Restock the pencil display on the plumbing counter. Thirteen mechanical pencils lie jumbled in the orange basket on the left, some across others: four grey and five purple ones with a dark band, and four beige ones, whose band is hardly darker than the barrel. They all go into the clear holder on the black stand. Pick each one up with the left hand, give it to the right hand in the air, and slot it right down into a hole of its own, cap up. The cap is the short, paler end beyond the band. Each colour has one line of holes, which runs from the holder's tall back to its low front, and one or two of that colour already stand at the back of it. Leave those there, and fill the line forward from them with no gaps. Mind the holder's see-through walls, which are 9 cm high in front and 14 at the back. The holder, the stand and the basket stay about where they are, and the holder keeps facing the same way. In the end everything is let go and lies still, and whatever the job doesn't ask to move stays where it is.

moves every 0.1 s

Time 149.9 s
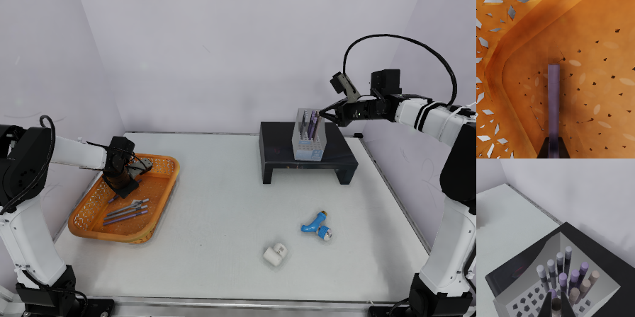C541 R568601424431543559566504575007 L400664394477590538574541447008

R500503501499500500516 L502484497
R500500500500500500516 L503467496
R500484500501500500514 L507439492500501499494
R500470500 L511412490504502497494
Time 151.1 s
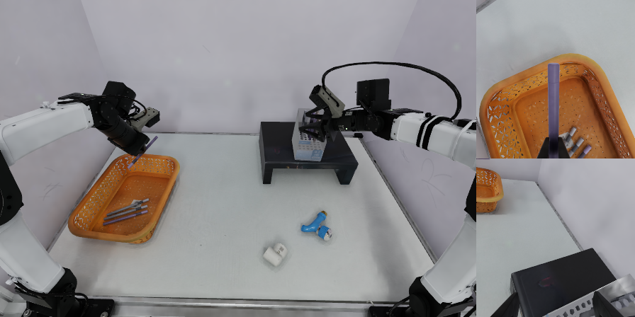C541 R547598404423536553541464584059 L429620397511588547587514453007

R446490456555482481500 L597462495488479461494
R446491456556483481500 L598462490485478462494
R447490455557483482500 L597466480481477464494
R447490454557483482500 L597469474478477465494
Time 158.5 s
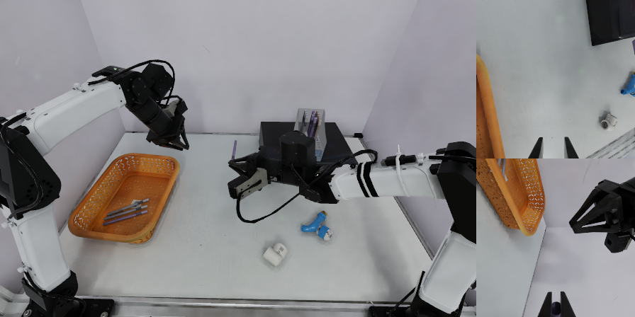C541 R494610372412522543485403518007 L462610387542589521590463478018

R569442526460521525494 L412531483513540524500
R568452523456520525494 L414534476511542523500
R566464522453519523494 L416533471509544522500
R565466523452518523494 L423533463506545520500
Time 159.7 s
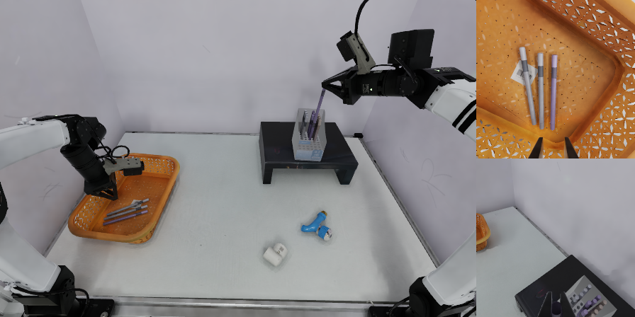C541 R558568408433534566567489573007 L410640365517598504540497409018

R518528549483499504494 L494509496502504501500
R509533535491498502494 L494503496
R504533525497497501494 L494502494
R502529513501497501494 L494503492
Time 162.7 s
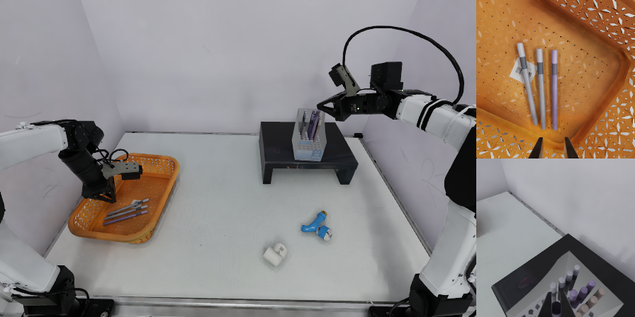C541 R564593422431539561566500575007 L409641364516598506538499408018

hold
R500498499
R500497499
R500497499
R500497499
R500497499
R500497499
R500497499
R500497499
R500497499
R500503501500500500494 L501513500
R500508502498500500494 L502527499
R500511503 L503542497500499500500
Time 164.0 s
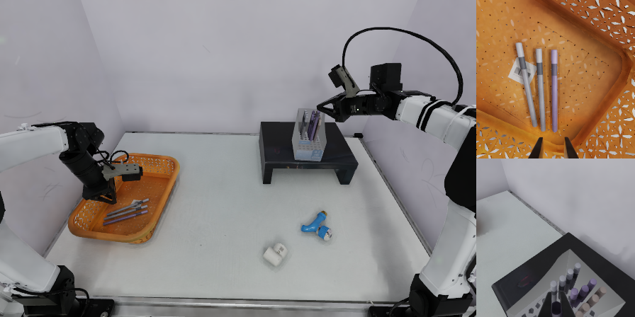C541 R564594422431539561566500575007 L409644364516599505538499408018

R500513505497500500494 L503552497
R500515505496500500494 L503546502
R500517506496500500494 L503536507
R500517506496500500494 L503526509503499501500
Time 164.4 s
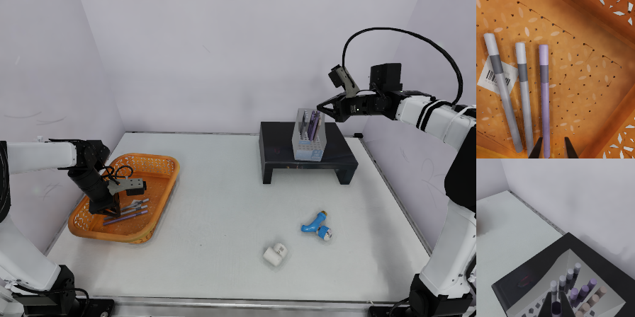C541 R564594422431539561566500575007 L409656362516599504538497408018

R500517506496500500494 L504523507503499501500
R499517508496500500494 L504523503
R499517510496500500494 L503523500
R499515510496500500494 L503520500
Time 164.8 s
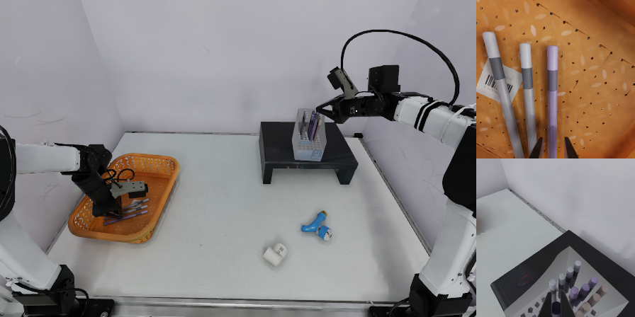C541 R564596423431540560566501575007 L408660364516599506539499408018

R499509508 L503517500
R499509506 L504513499
R500507506 L504510498
R499505505 L504509497
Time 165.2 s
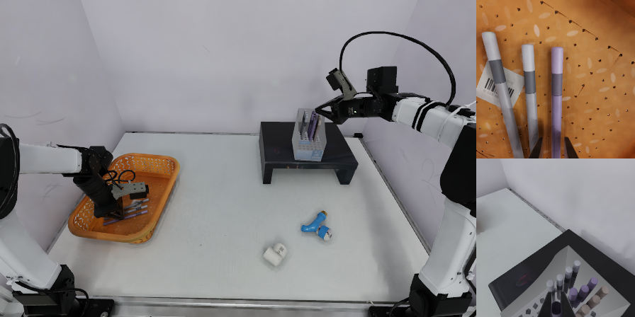C541 R564598424431541560566502575007 L408662364516599507539500408018

R500504504 L504509496
R500503502 L504509496
L503508496
L502505498
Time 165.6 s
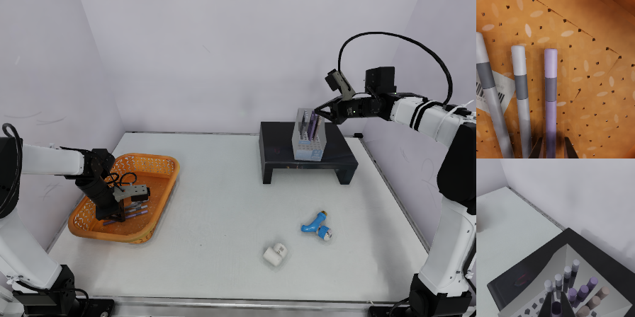C541 R564599425431542559566503575007 L409664363516599506539499408018

hold
hold
hold
hold
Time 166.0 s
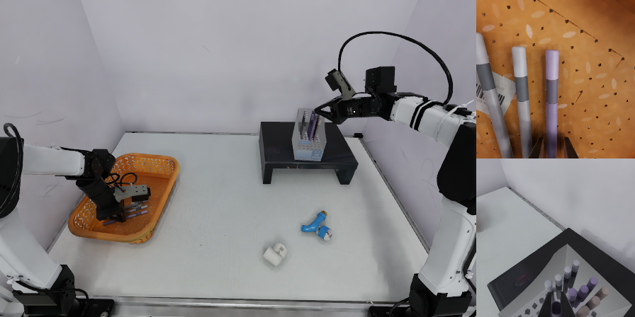C541 R564599425431542559566503575007 L409664364515599506540500408018

hold
R500503501 L500499499500500500483
R500507502499500500494 L500499499500500500483
R500509503 L500499499500500499492
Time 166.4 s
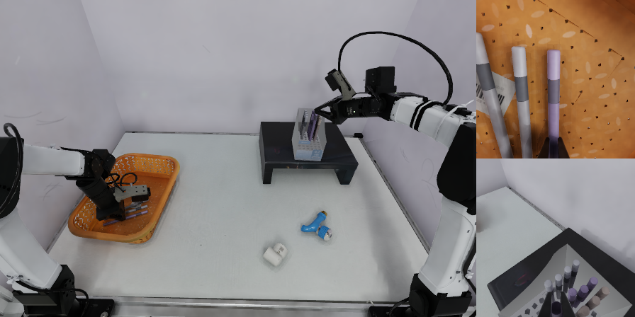C541 R564599425431542559566503575007 L409664364515599506540499408007

R500511503498500500494 L500499499500500499494
R500509502 L500485500500500500494
R500505501 L501470501500500500494
R500502501 L502443506500500498494
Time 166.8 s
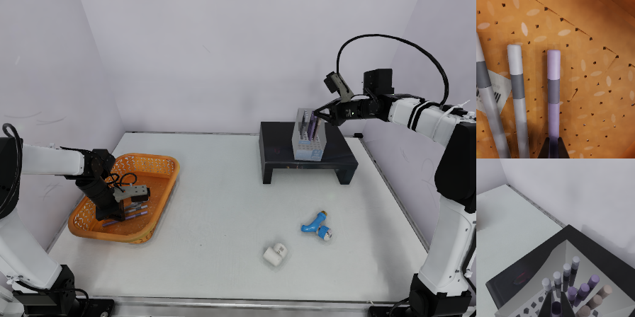C541 R563601425431543559566504575007 L409662363515599504540498408007

L502418514503500497494
R500502501500500500516 L504405515507500489494
R500501501500500500516 L506406505508500482494
R500487500500500500540 L518421504509499481494
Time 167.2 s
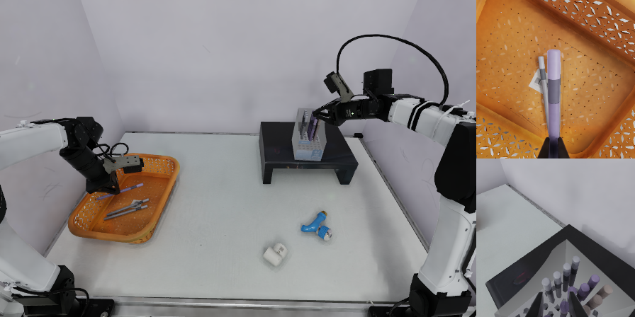C541 R563601426431543558566504575026 L409637370522597515541505409007

R500473500500500500527 L529432511511498484494
R492460492499499501517 L549444528516496489494
R485456483497499502500 L561450540520492492494
R470474465492497504500 L571454545524488490494
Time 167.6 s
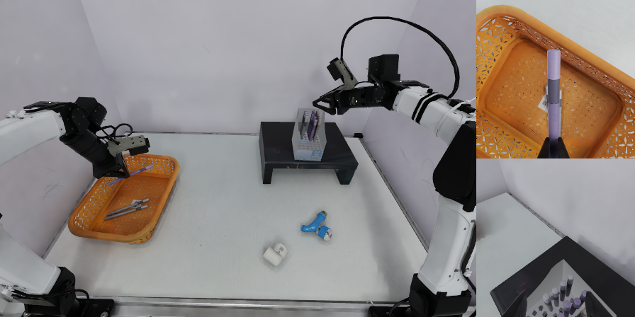C541 R563591426431541559566504575047 L423625375529592524542510410007

R456488450488496505500 L573454551528484488494
R441493434487495507500 L575454549530480483494
R435491425487495508500 L579453545531479478494
R436489425488496509500 L582457533529479471494
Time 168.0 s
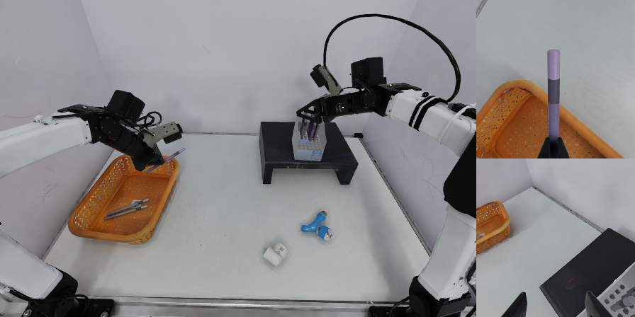C541 R545592408425546547560519578047 L448619383536582545552522418007

R438487430490497510500 L584460522527480465494
R440490434490498511500 L583461510524481458494
R440492435490499511500 L584456502522483453494
R442492443491500510500 L577452497520485451494
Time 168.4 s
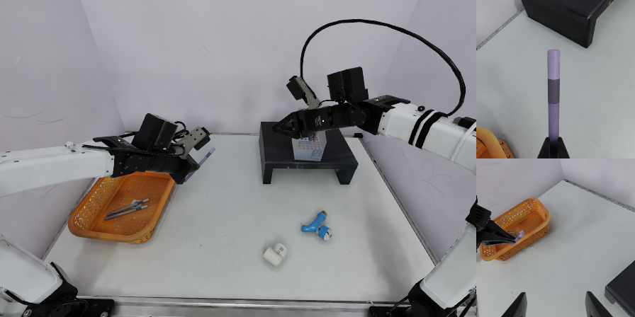C541 R524592386418545536553534578047 L474621379550564558566515427007

R444490450492500510500 L570447495518486450494
R449490472495502509500 L553448500516488456494
R454494490496503507500 L539453503513489463494
R457497511499504505500 L521461509510491473494
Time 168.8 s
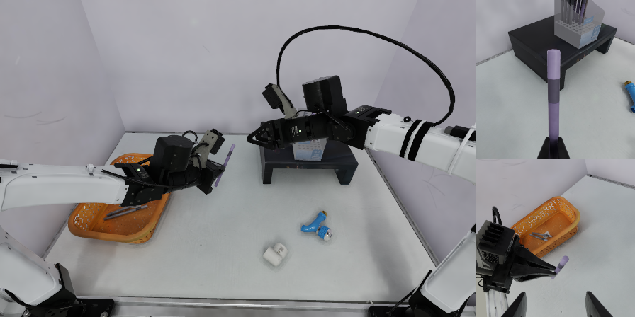C541 R507591375415542530548543577047 L491615374563540566573499431007

R456501525500504503500 L509467512508492481494
R462500526502504503500 L503472512507494487494
R469496521503503503500 L502476510506496490494
R482490510503502503500 L501480508505497493494
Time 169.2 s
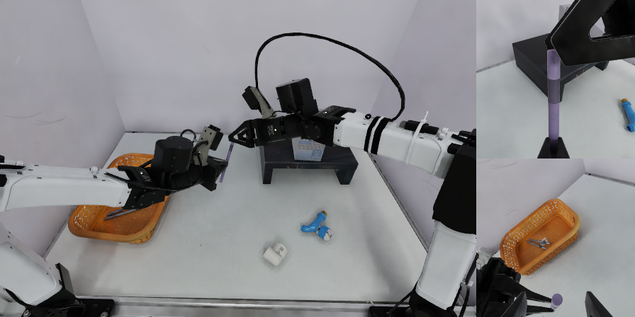C541 R496596383416544531550545574047 L492612375564533570575494434007

R489485505504501503500 L501482507505497493494
R495486501504501503500 L501484506505498495494
R496488500504501502500 L501487505504498496494
R496490499503501502485 L501492503502499498494
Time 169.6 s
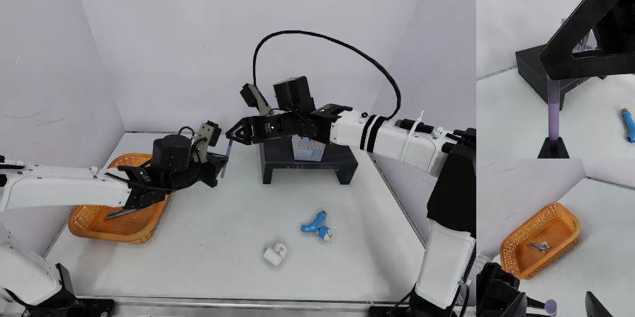C541 R495595384415543532551545574045 L493609376563528572576493436007

R496490499503500502485 L500496502
R496490499503500502489 L501498501
R498491499503500502500
R499493500 L501498501
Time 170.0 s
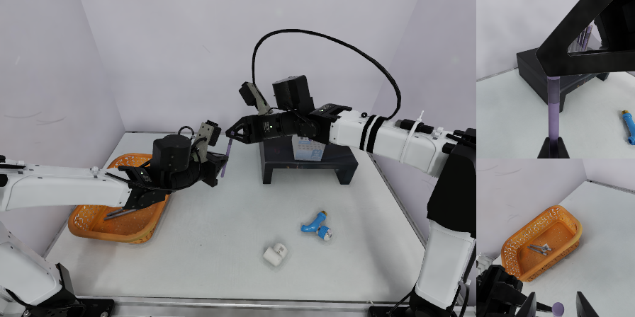C541 R494593384415541533550544575032 L493609376563527573577493436007

R500495500 L500498501
R501497499 L500497501
R501498499 L500497501
R501498499 L500497501
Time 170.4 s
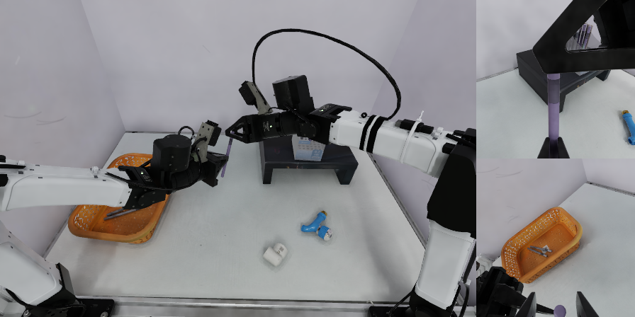C541 R494593384415540533550544575032 L493608377563527573576493436007

R501498499 L500498500
R501498499
R501498499
R501498499
R501498499
R501498499
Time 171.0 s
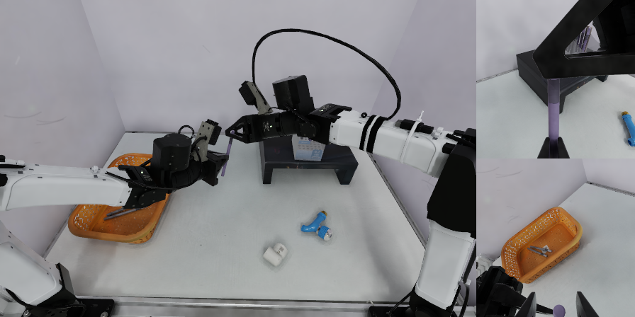C541 R494593384415540533550544575032 L493608377563527573576493436007

R501498499
R501498499
hold
hold
hold
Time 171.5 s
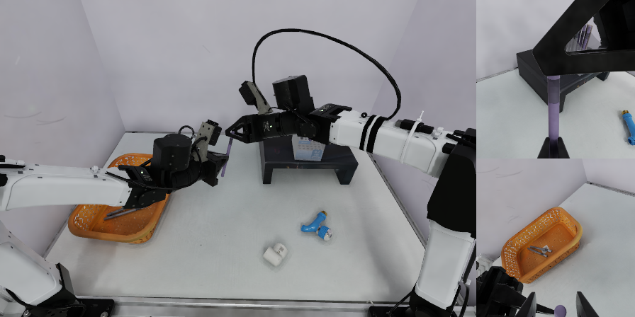C541 R494593384415540533550544575032 L493608377563527573577493436007

R501499499500500500468
R501500499500500500468
R500501500500500500483
R499500498500499500494
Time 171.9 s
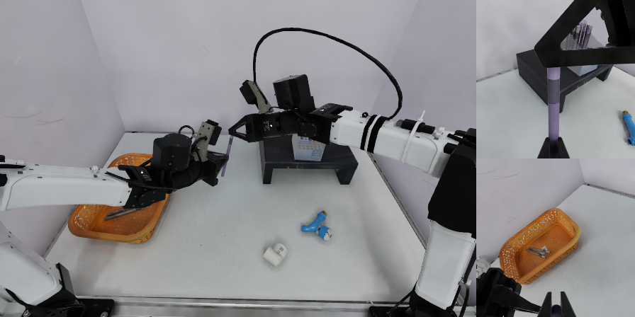C541 R494592384415541535551543574007 L493608377563527573576493436007

R499500498500499500494
R499500498500499500494
R499500498
R499500498
R499500498 L500500500500500500520
R499500498 L500500500500500500520
L500500500500500500518
hold
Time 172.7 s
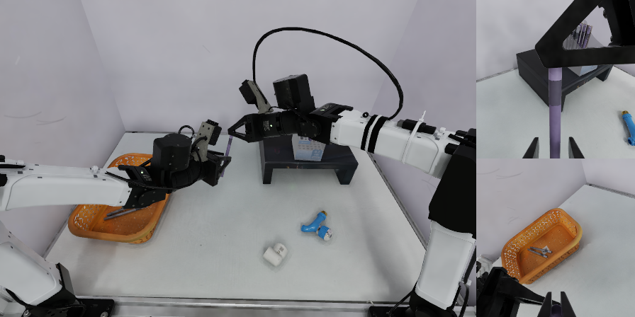C541 R494592383415540534550543575007 L493608377563527573576493436025

R501502501
R501503502
R501503502 L492494492
R501503502 L484489483
R515498505502501498494 L471492484499500505492
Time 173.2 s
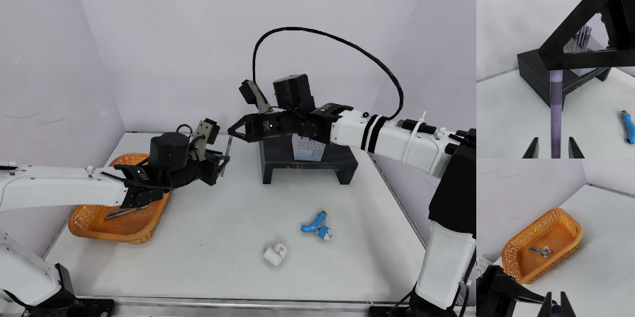C541 R494592383415540534550543575007 L491605375563527573576493436025

R529493507505502496494 L461500487498500511492
R553485512509504494494 L453525506495499524494
R574479516512506491494 L448550523491498535500
R587477519514508489494 L441567530486501544500
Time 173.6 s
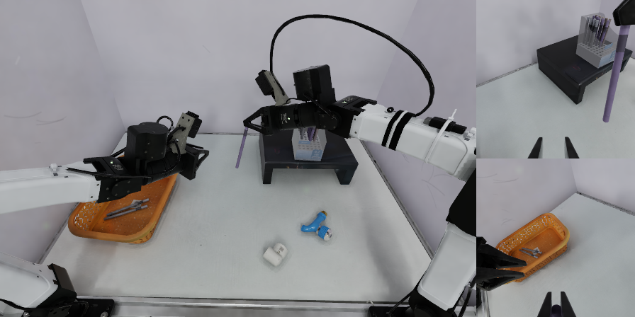C541 R508584387417539541554533577007 L476606379554537575580504441019

R589479519515507488494 L438566531483504546500
R586487516513506486494 L432561522479508545500
R583493516512505485494 L426559512476511543500
R579499518509504485494 L422557497470514538500
